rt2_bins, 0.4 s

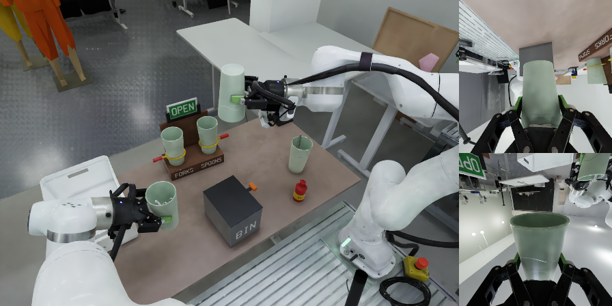R 431 -55 502, 40 91 13, -91 41 0, 77. L 330 236 235, -10 -88 -46, 99 -11 -1, 79. Camera -182 337 982, 59 -38 -72, -54 -84 1

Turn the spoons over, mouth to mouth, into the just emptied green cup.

0 115 138 98 120 129 169 142 114 172 117 128 128 141 137
